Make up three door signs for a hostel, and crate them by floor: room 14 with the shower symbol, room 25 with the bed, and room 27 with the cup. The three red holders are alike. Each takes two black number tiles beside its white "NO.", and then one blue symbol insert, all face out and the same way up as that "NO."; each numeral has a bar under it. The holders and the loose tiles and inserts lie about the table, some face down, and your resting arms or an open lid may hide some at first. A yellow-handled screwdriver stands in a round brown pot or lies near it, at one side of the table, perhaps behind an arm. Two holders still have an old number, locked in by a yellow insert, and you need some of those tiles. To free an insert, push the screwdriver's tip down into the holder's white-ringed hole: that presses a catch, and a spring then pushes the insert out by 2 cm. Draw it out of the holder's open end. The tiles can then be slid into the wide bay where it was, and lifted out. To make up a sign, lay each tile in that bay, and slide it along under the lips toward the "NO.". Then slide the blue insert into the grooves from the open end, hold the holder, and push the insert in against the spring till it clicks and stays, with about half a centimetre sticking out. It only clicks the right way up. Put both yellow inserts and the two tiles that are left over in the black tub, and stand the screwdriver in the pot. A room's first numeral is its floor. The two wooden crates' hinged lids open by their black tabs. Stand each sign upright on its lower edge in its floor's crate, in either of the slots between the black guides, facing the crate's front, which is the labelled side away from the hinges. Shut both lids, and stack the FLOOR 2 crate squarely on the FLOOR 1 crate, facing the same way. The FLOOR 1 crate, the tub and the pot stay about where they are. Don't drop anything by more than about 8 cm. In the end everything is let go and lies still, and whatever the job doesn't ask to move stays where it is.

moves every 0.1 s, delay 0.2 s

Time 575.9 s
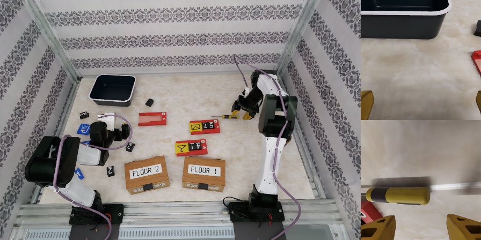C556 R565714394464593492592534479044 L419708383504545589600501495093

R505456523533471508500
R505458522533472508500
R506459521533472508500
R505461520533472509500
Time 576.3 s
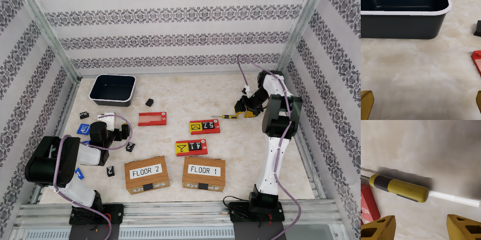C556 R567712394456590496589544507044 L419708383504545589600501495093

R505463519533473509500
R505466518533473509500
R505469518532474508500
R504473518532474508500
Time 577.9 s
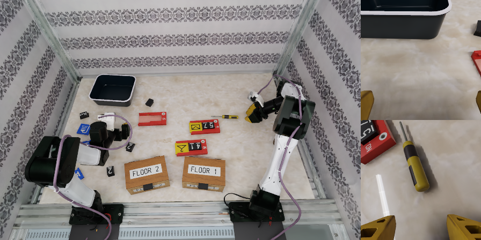C556 R573715394424564504529529591044 L419708383504545589600501495093

R502470519517498501500
R502471519516499500500
R502471519515500500500
R502475515513500500500
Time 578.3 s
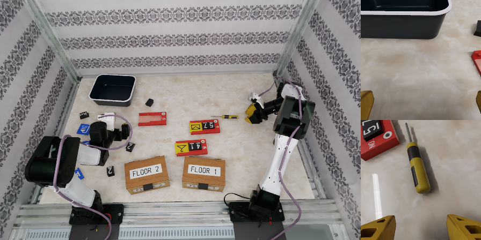C556 R573714395422563506525523594044 L419708383504545589600501495093

R502479511510500499500
R503482509508500498500
R503485507507500498500
R503487506505500498500
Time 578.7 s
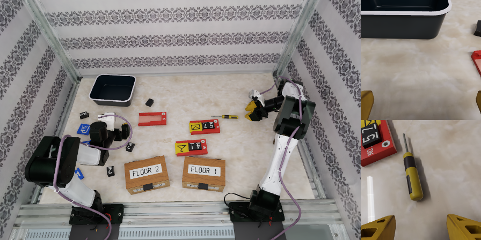C556 R573711398421561509525518595044 L419708383504545589600501495093

R502492504504500498500
R502498502
R501503500
R500504499
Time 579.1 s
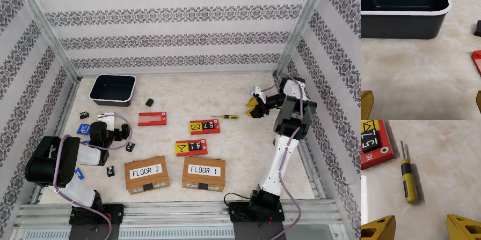C556 R574707400422561513525512596044 L419708383504545589600501495093

R500505498
R500504498
R500504498
R499504497
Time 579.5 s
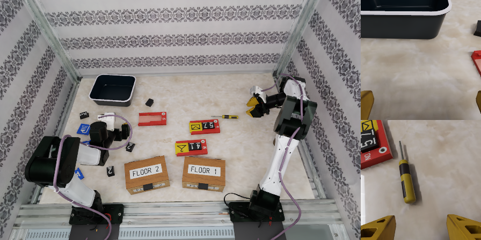C556 R574707400422562513525511596044 L419708383504545589600501495093

R499504497
R499504497
R500502499
hold
hold
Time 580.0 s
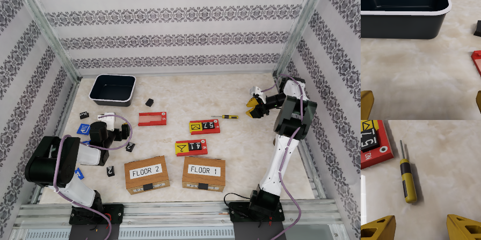C556 R574708399422561513525512596044 L419708383504545589600501495093

R499504500505496503500
R497506501511493505500
R493510502513491507500
R489514503512491508500
R489517502508493508500
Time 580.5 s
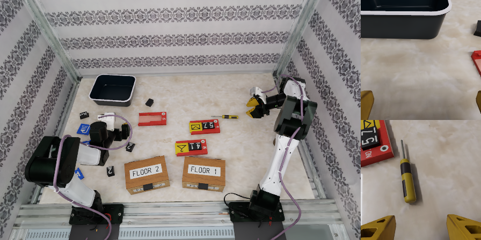C556 R574707400421560514520504598044 L419708383504545589600501495093

R488521501502496507500
R488522500499498506500
R487522499497499505500
R485522499496499505500
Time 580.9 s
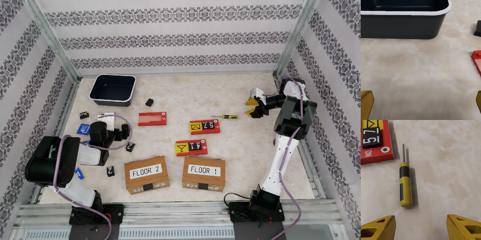C556 R573708400419556515516497599044 L419708383504545589600501495093

R483520500496499504500
R483519500495499504500
R485517500495500504500
R489514500496500504500
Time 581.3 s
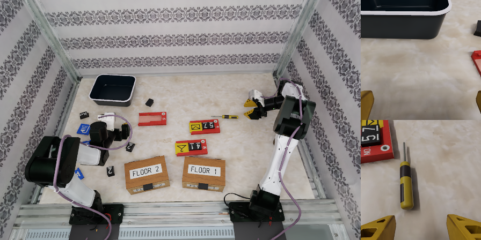C556 R570710400418556514515497599044 L419708383504545589600501495093

R491513500496501504500
R492512500496500504500
R492511499496500504500
R492510499496500504500
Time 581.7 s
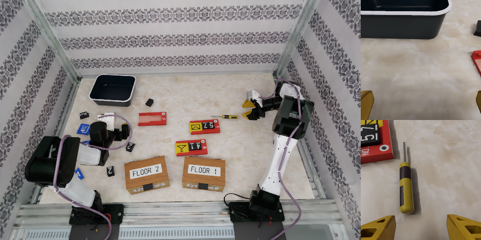C556 R570711400418556514515497599044 L419708383504545589600501495093

R493511499496500503500
R494510499496500503500
R497507499497500502500
R499503500
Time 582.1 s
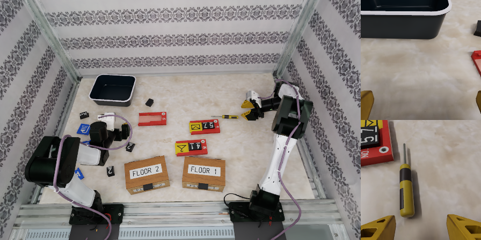C556 R568712400417554513515499599044 L419708383504545589600501495093

hold
R501497501
R501497501
R501498500
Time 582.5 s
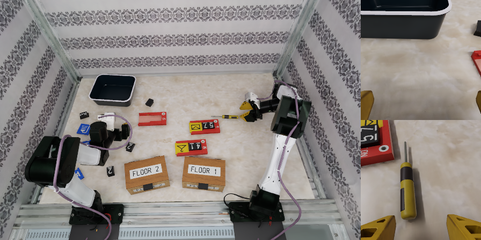C556 R567714400416553512515502599044 L419708383504545589600501495093

R501498501
R501498500
R501498501
hold
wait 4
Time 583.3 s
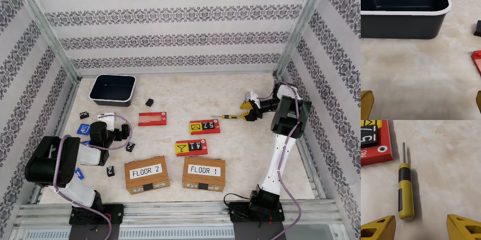C556 R567714401416553512515501599044 L419708383504545589600501495093

hold
R494503496501497500500
R487506493502494500500
R481510492502493500500
R477512492501492500500
R478513492500493500500
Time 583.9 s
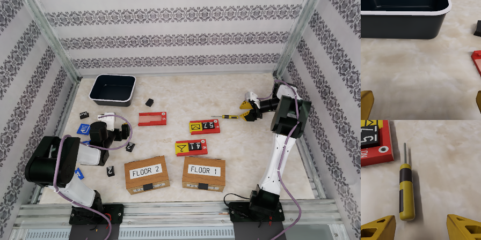C556 R566714400416553511513500599044 L419708383504545589600501495093

R483512495501495500500
R490513495501497500500
R492513496
R492512498502498499500
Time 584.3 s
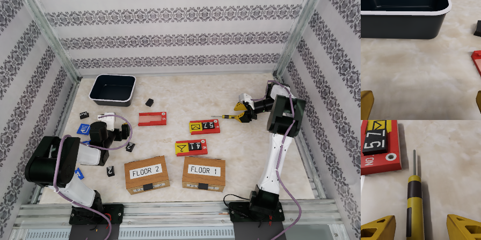C556 R560716398415553505508502600044 L419708383504545589600501495093

R490511499
R489510500502498499500
R490510499
R493508500
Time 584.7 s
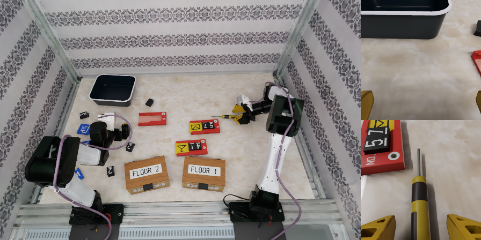C556 R558717397415553504506502600044 L419708383504545589600501495093

R496506500
R498504501
R498503501
R498503501
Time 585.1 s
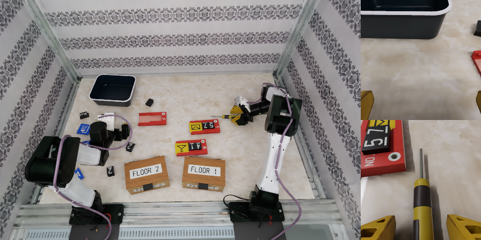C556 R557719397415553503506503600044 L419708383504545589600501495093

R498503501
R498502501
R499500501
hold
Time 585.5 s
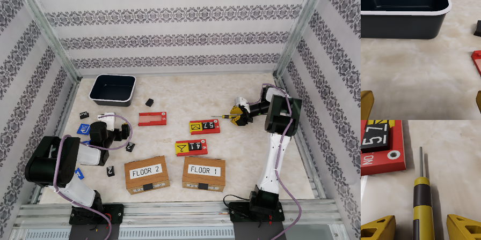C556 R556720397415552504506502600044 L419708383504545589600501495093

hold
hold
hold
hold
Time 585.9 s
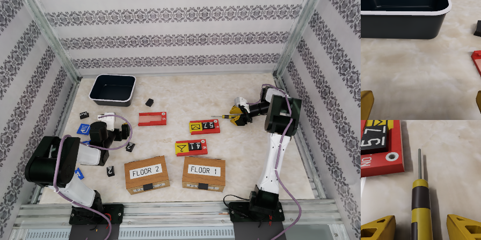C556 R556720397414551505506502600044 L419708383504545589600501495093

hold
hold
hold
R501500499499500499464
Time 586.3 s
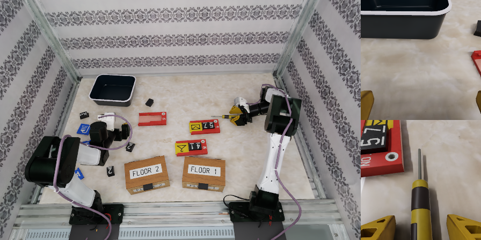C556 R556720397415552505506501600044 L419708383504545589600501495093

R501500499499500500464
R501500499499500500482
R501500499499500500491
R501500499499500500491
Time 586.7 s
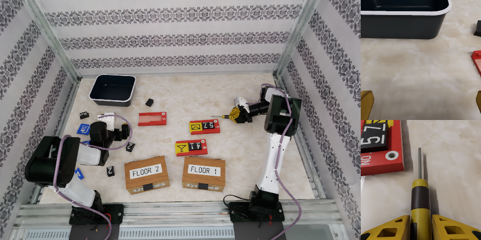C556 R556720397415553504505501600017 L419708383504545589600501495093

R501500499499500500491
R501489497498500500490
R501479494496500500490
R502469494499497494490
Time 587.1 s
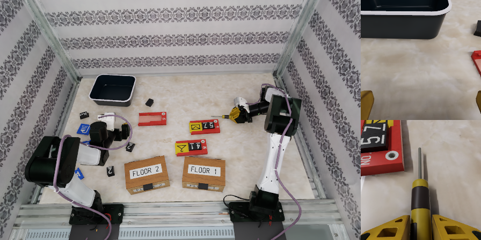C556 R556720397415553504505501600017 L419708383504545589600501495093

R504460497504495489490
R504456502509492484490
R502457504511490481490
R499462503510489479490
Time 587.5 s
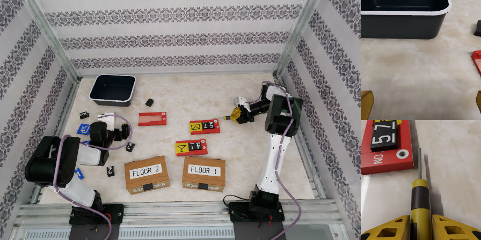C556 R558715395422562500502502600017 L419708383504545589600501495093

R499467500508489478490
R498468499508490477490
R499466500509491476490
R498464500510492475490
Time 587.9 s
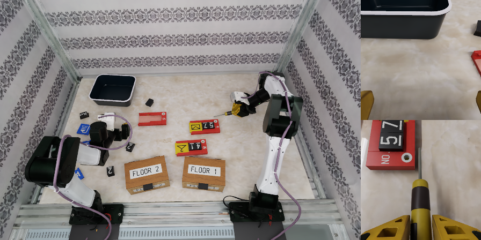C556 R557707396436577498491495599017 L419708383504545589600501495093

R498462501510493475490
R497462501510495475490
R497463501510496474490
R495465500510497474490
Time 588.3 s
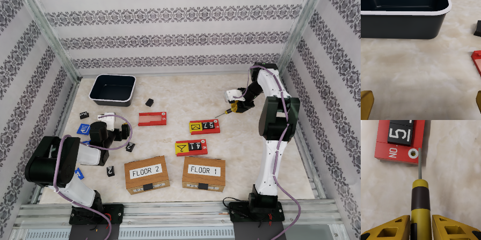C556 R556700395459591499478491597017 L419708383504545589600501495093

R493465500511498474490
R490467499511498474490
R489469499512499473490
R487471496511499473490
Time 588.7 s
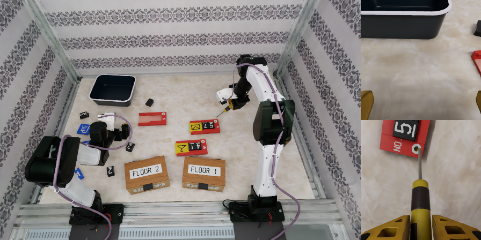C556 R551691394488599505467491594017 L419708383504545589600501495093

R487472494511499473490
R489470495511499473490
R491467497512498473490
R490471501513498475490
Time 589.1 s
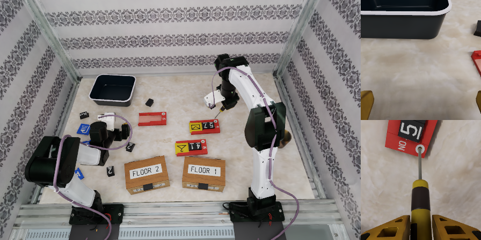C556 R545687391511599511460494591017 L419708383504545589600501495093

R489479504514497475490
R492496504510497479490
R495506506506497483490
R500515506503498487490
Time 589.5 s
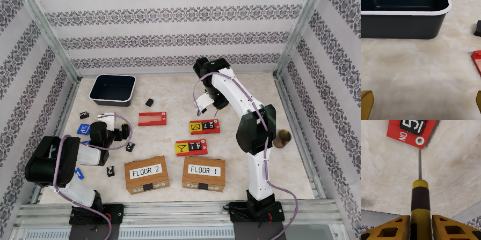C556 R538681389534591523452496588017 L419708383504545589600501495093

R502515508502499491490
R500518508501500494490
R497518509501500497490
R496520509
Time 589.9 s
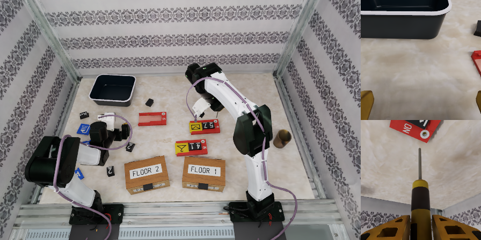C556 R538681388544586526449500586017 L419708383504545589600501495093

R496521508
R495521508500500499490
R495520508
R494519508
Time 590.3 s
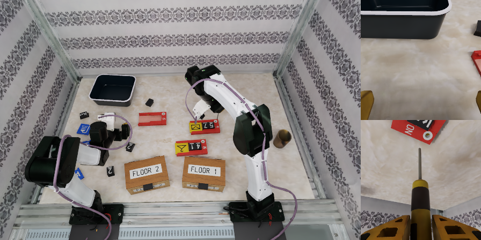C556 R539684387545586525449502586017 L419708383504545589600501495093

R495517508
R495514509
R495512509
R495512509
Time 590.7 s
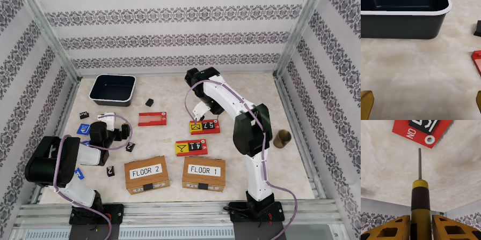C556 R538686387545586524449502586017 L419708383504545589600501495093

R495512508
R496512508
R496511507
R498508505
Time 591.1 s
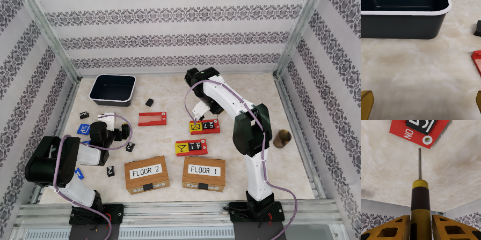C556 R538687388545586525449502586017 L419708383504545589600501495093

R499503503
hold
hold
hold
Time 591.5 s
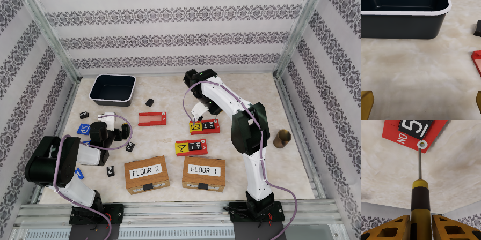C556 R537689389545585525449501586017 L419708383504545589600501495093

hold
R502502501
R503504503
R505506505
R506506505499501500490
R506508505
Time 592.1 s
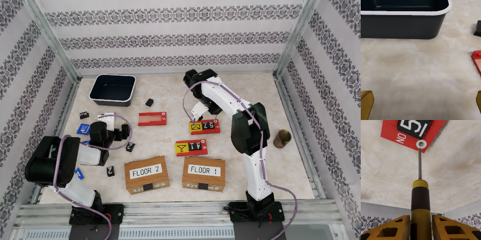C556 R537689390545585526449501586017 L419708383504545589600501495093

R505510504
R505508503
R506506502
R506503502
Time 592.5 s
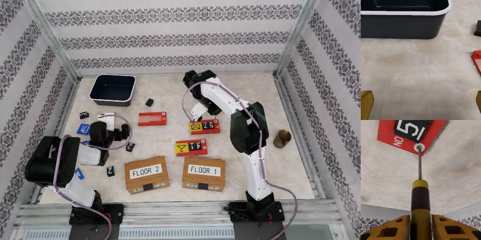C556 R537692390545585526449501586017 L419708383504545589600501495093

R506502502
R506501502
R506501502
R505501501
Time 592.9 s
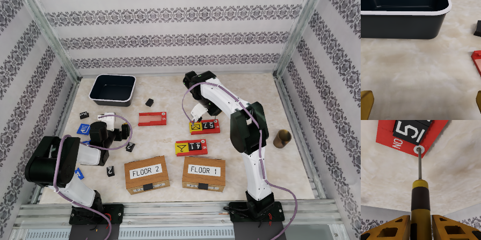C556 R537692391545585526449501586017 L419708383504545589600501495093

R503501501
hold
hold
hold
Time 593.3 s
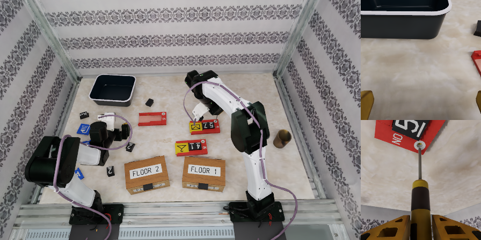C556 R538693391546585525450501587017 L419708383504545589600501495093

R497501499
R495502498500499501490
R496501498
R496501498
R497498499
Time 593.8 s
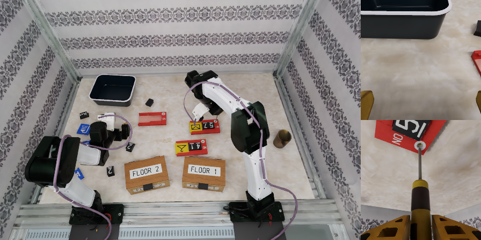C556 R539693391546585525449502586017 L419708383504545589600501495093

R497498499
R497498499
R497498499
R497498499
R497498499
R497498500
R497498500
R497498500
R497498500
R497498500
R498498500
R498499500
R498499500
R498499500
R498499500
R498499500
hold
R501498499
R503497499
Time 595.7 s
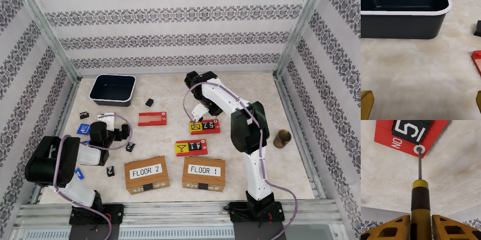C556 R537694391544586525449501586017 L419708383504545589600501495093

R503497499
R503497500
R503497500
R503497500
R502497500
R502497500
R502499500
R502501500
R502504500
R502507500
R501509500
R501510502
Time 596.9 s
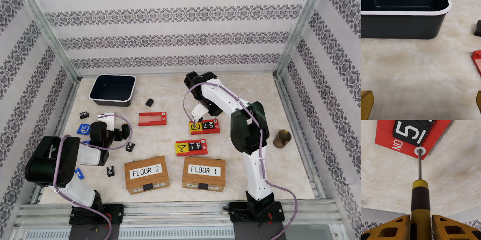C556 R537695390545586525449502586017 L419708383504545589600501495093

R501507502
R501506502
R501505502
R501505502
